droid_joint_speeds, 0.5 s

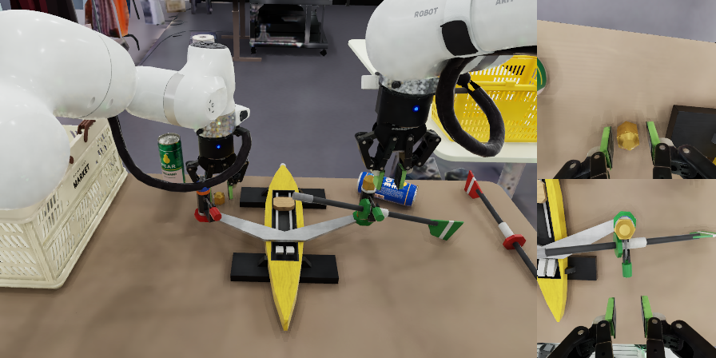R joints 10 -5 11 -118 1 114 17, 490 -208 195, -1 0 -100, 10 -100 0, 33. L joints -27 41 5 -77 -4 119 -34, 676 113 20, 0 0 -100, 25 -97 0, 41. Camera -93 -8 585, 83 1 -56, 2 -100 2

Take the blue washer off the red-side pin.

[0.00, 0.00, 0.00, 0.00, 0.00, 0.00, 0.00, 0.63, -0.03, -0.38, -0.01, -0.11, 0.04, -0.27, 0.04, 0.54]
